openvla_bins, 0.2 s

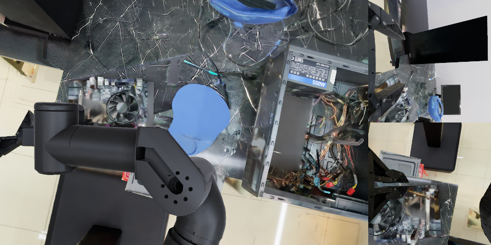R -260 38 873, -7 6 100, 3 -100 6, 9. L -444 -64 771, 32 -89 32, 93 36 7, 108. Camera 950, 7 -6 -100

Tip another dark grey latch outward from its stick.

128 128 127 129 128 128 24 128 128 128 128 128 128 255
